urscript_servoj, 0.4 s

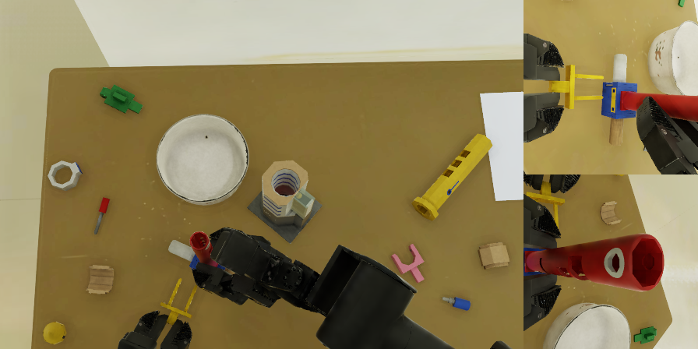R joints -5 -26 45 -128 -11 62 11, 317 56 107, 36 61 -71, 86 -51 -1, 28. L joints 20 59 -48 -127 40 13 35, 220 131 42, 62 -31 -72, -45 -90 0, 14. Camera 154 -16 1156, 27 -3 -96, -10 -100 0
servoj([-0.0797, -0.4599, 0.7804, -2.2420, -0.1932, 1.0810, 0.1961]) # right
rq_move(169) # right
servoj([0.3531, 1.0362, -0.8383, -2.2187, 0.6954, 0.2320, 0.6027]) # left
rq_move(212) # left

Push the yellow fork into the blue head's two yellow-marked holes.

rq_move(255) # right
servoj([0.3356, 1.0139, -0.8653, -2.1999, 0.6402, 0.2359, 0.5643]) # left
rq_move(255) # left
